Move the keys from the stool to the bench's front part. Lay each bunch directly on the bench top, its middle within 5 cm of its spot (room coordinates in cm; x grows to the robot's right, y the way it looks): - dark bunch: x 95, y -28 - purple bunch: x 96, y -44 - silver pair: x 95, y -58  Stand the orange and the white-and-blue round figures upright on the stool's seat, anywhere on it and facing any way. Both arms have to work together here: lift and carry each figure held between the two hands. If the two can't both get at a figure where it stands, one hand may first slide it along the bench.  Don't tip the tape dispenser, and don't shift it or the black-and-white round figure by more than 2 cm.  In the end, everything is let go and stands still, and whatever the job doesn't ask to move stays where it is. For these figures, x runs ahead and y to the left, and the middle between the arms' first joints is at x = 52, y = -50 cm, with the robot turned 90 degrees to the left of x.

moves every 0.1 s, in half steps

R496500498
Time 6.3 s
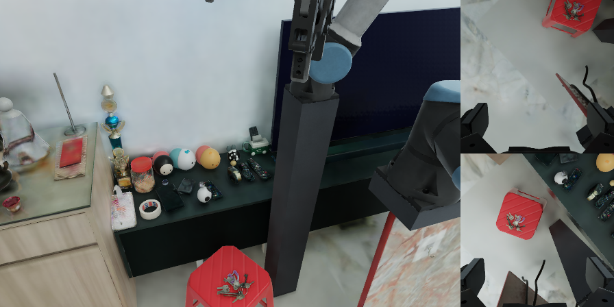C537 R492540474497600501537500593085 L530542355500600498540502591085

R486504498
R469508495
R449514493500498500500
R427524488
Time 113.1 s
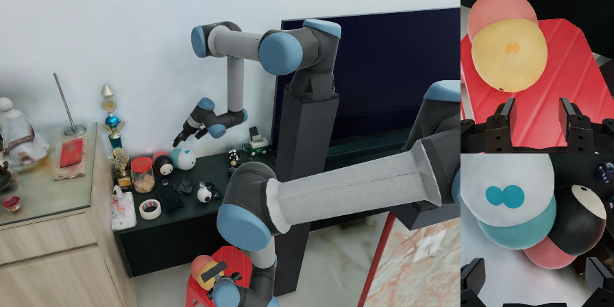C537 R431731584445583509461484409085 L495768411495578563584469545038

L454490617494506499500
L435480696491510500500
L424464781493512501500
L438466743495510502500
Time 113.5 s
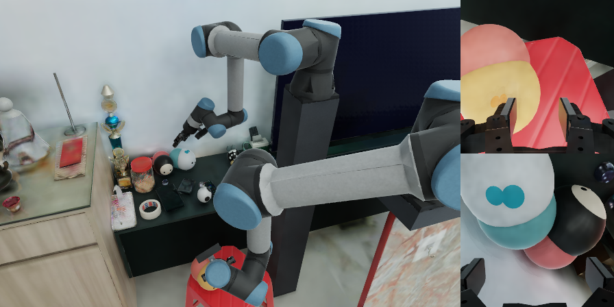C537 R431731584445583509461484409085 L489767430498580560585470543038

L453452800497512503500
L470460729497508501500
L492446791499510502500
L498456726499508502500
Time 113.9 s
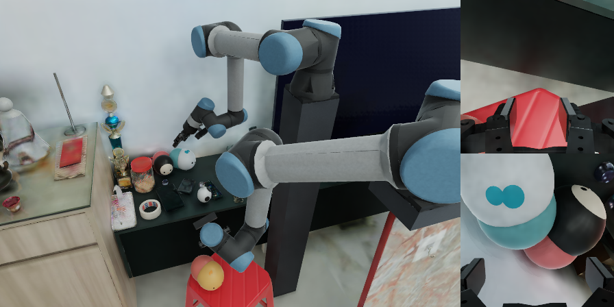C537 R431731584445583509461484409085 L485762461500581559587471540038

L524440787501510503500
L523450724501506503500
L553436771504508502500
L545448709504506502500
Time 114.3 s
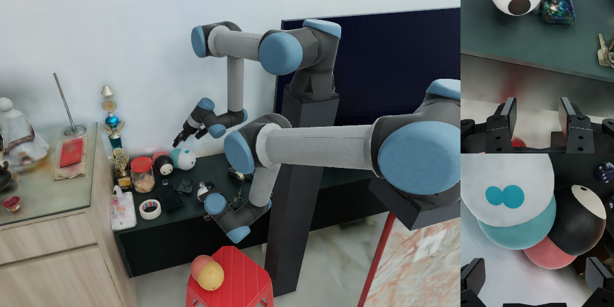C537 R431731584445583509461484409085 L489757491501581559588472537038

L567438738506506501500
L580436733506506501500
L566446685506504501500
L557454651504504500500
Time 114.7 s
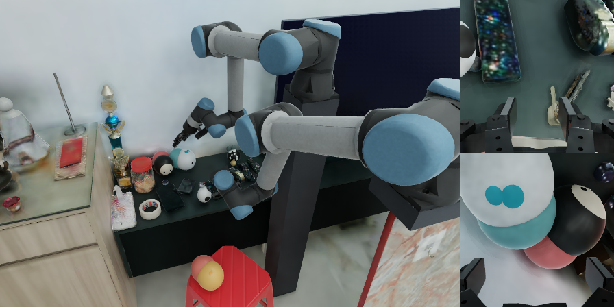C537 R431731584445583509461484409085 L498751516503580560589471534038

L536466598
L519476561
L508482536
L501486522
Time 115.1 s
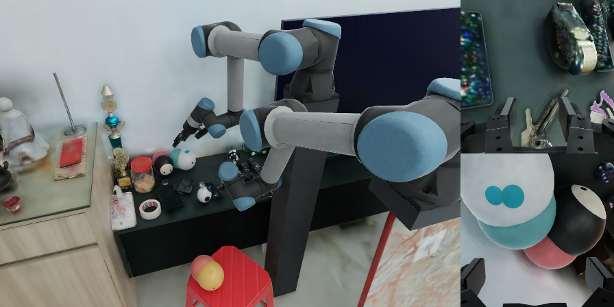C537 R431731584445583509461484409085 L501749524504579561589470533038

L498488514
L495490511
L497494507
L497496503
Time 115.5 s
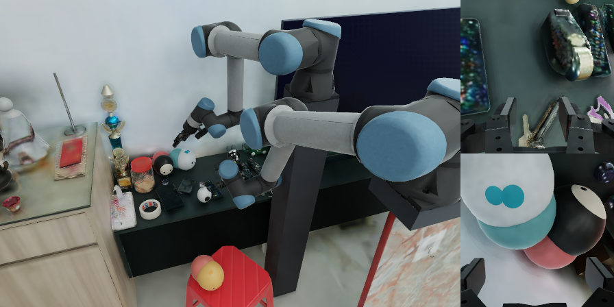C537 R431731584445583509461484409085 L501747526504579561590470533038

hold
hold
hold
L500502496
L500502496
L500502496
L502502496
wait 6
R498512506 L499502502
R495522511 L499504502
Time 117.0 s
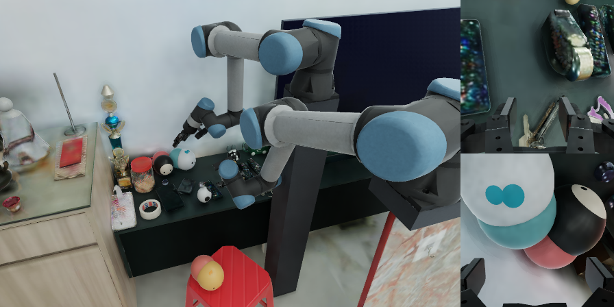C537 R431731585445583509461484409085 L501747526504579561590470533038

R495532517 L499504502
R494538519500498500500 L500506500
R495542522 L501510498
R495544522 L502512496
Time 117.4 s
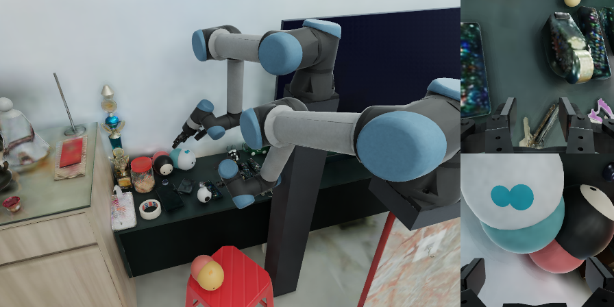C537 R430735587445583509461484409085 L501747527503579561590470533038

R495546522 L502512496
R497536518 L502512494
R499536513 L502512494
R500536509500498500500 L502512494
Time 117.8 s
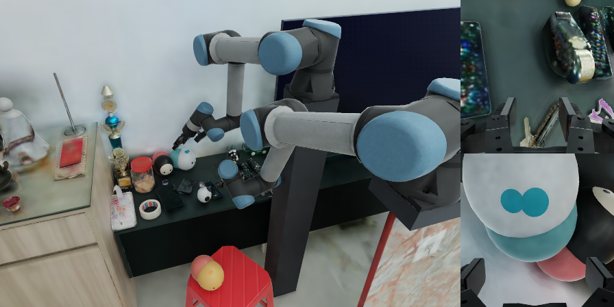C537 R429739589445583509462484409085 L501748527503579561590470533038

R502538505 L504514495
R501538503 L504512495
R501536503 L503512497
R501534503 L502510496
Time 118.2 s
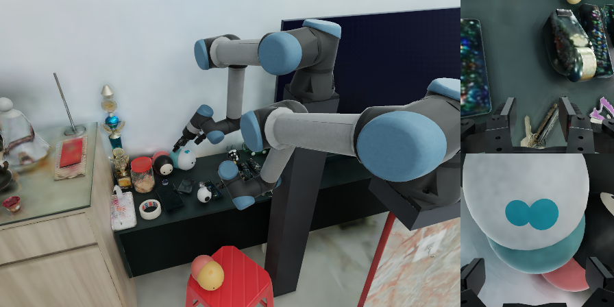C537 R429743590444583508463484409085 L501749527503579561590470533038

R503530503 L502510496
R504528502 L502508496
R504524502 L503508497
R503522499 L503510497
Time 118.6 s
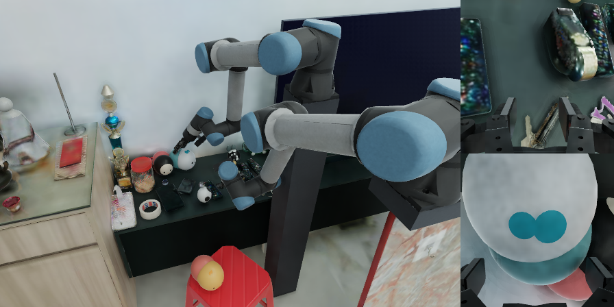C537 R429746590444583508463484409085 L501749526503579561590470533038

R503520499 L503512499
R503520499 L503514499
R503516499 L503514499
R503516499 L503514497
